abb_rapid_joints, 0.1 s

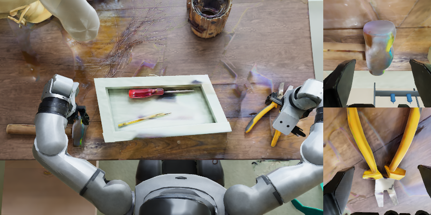R joints -85 -75 100 48 -9 -77 48, 238 -299 58, -10 5 -99, 51 86 -1, 77. L joints -99 73 -110 31 -76 91 -39, 188 313 61, -35 -1 -94, 1 -100 1, 62. Camera 145 -1 858, 12 6 -99, 2 -100 -6
T_ROB_R: MoveAbsJ [-85.4,-75.2,100.3,48.1,-9.2,-76.9,47.9], vmax, fine, tool0;
T_ROB_R: g_MoveTo 76.8;
T_ROB_L: MoveAbsJ [-98.7,73.2,-109.9,30.6,-76.4,90.8,-38.9], vmax, fine, tool0;
T_ROB_L: g_MoveTo 62.3;

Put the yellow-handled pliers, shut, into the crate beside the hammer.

T_ROB_R: MoveAbsJ [-83.2,-74.0,98.9,48.4,-13.2,-75.4,44.4], vmax, fine, tool0;
T_ROB_R: g_MoveTo 77.7;
T_ROB_L: MoveAbsJ [-93.8,72.3,-107.6,33.7,-78.2,88.6,-35.7], vmax, fine, tool0;
T_ROB_L: g_MoveTo 63.3;
